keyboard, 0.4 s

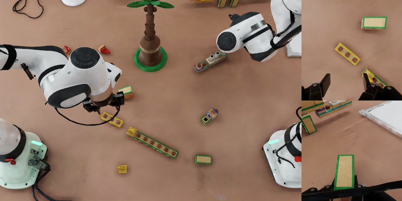R 401 1007 750, 43 71 56, 80 0 -60, 32. L -174 884 348, 1 100 0, 98 -1 22, 65. Camera 1048, -2 92 40, 100 2 0

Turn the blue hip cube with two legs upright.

R> r27 e1 j2 x32 L> x1
